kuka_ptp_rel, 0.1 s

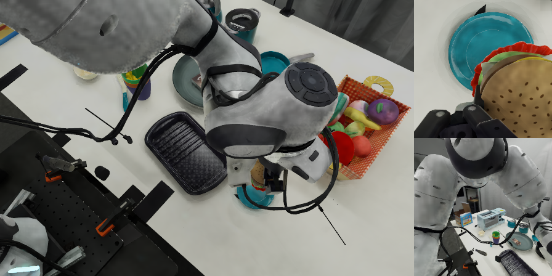R joints -14 27 -19 -121 19 148 1, 485 -322 89, 3 0 -100, 74 67 2, 64. Camera 233 -360 691, 35 30 -89, 64 -77 -1

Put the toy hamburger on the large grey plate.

PTP_REL {A1 1.36, A2 -0.30, A3 0.45, A4 0.90, A5 -1.01, A6 -1.18, A7 1.74}
GRIP(23.6)
